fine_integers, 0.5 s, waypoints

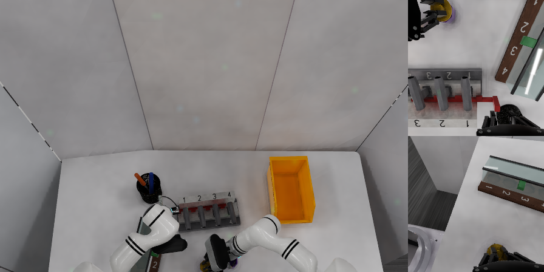R 284 42 55, -12 49 -86, 97 23 -1, 14. L 454 171 119, 37 3 -93, -9 100 0, 22. Camera 56 58 1359, 48 -2 -88, -3 -100 0
28385,4152,5508,-16693,-21109,-4431,1400,45354,17088,11921,-1246,27545,197,2228

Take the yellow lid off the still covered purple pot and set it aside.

28586,4160,5689,-16702,-21167,-4487,0,45372,17080,11931,-1251,27543,202,2308
